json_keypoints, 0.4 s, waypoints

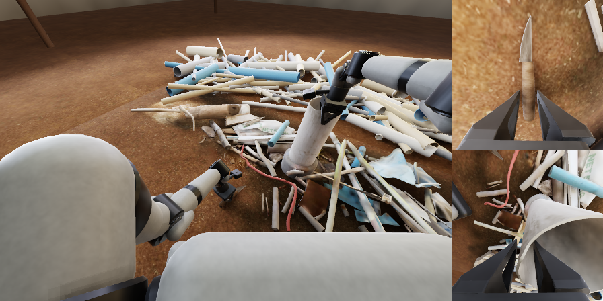R 611 -317 367, -5 4 -100, 96 -29 -7, 28. L 466 51 23, -2 -26 -96, -72 -67 20, 31. Base. Camera 63 62 762, 69 0 -72, 0 -100 1
{"right": {"points": [618.0, -322.2, 487.2, 588.5, -309.8, 369.1, 634.4, -323.7, 365.9]}, "left": {"points": [468.4, 82.1, 138.5, 447.4, 33.6, 27.8, 484.3, 67.8, 17.7]}, "base": [0.0, 0.0, 0.000]}

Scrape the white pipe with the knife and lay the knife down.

{"right": {"points": [616.5, -318.5, 505.2, 575.8, -301.9, 388.1, 643.5, -322.6, 383.1]}, "left": {"points": [469.8, 78.7, 165.4, 444.4, 28.1, 55.5, 486.7, 67.6, 43.5]}, "base": [-0.1, 0.1, 0.000]}
